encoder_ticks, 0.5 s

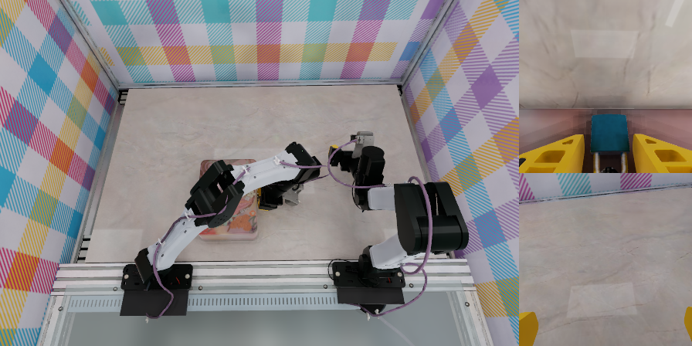R joints 3 89 22 43 0 4, 384 -293 90, 91 2 -42, -1 -100 -6, 94. L joints -58 141 118 -91 -14 27, 231 1 41, -1 46 -89, -100 -2 0, 32. Camera -121 -3 913, 45 1 -89, -1 -100 -1
2081,3065,2299,2533,2053,2095,94,1386,3658,3394,1014,1893,2360,32

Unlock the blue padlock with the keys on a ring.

2081,3065,2299,2533,2053,2095,94,1387,3660,3394,1020,1894,2365,32
